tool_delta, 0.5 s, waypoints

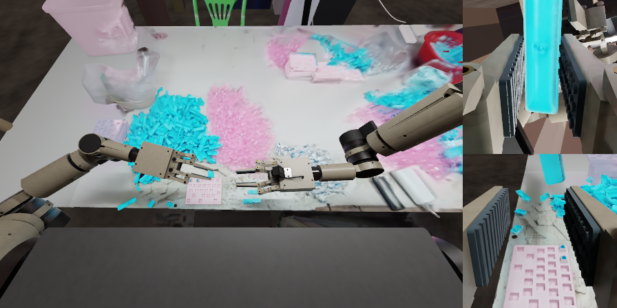R 25 433 120, -98 21 0, -1 -1 100, 29. L -69 413 128, 97 15 -21, 24 -22 94, 17. Base. Head 0 66. Camera 640, -1 91 41, 100 1 0

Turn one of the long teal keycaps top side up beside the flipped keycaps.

R526501505500524501501 L468507526473487473498 B500500500 E500500
